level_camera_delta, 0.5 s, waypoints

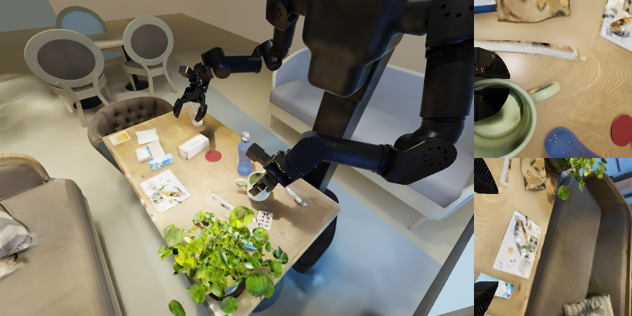R -233 510 775, -30 58 -76, -91 8 41, 105. L 68 663 505, -37 89 28, 57 -1 82, 13. Camera 752, 0 69 72, 100 0 0

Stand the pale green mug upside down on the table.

R562489452470490444500 L468368505553488537487
